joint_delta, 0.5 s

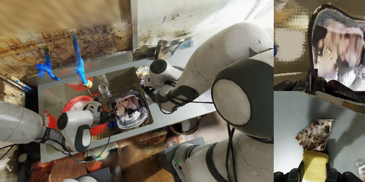R joints 2 11 -1 -155 -41 160 -69, 377 -270 301, -1 -22 -98, 94 32 -8, 40. L joints 33 44 -36 -160 23 202 -25, 334 49 252, 10 -53 -84, 13 -83 54, 9. Camera 114 -23 1135, 36 -11 -93, -29 -96 0

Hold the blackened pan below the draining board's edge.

R501500500500501500500461 L500502500496506500494491
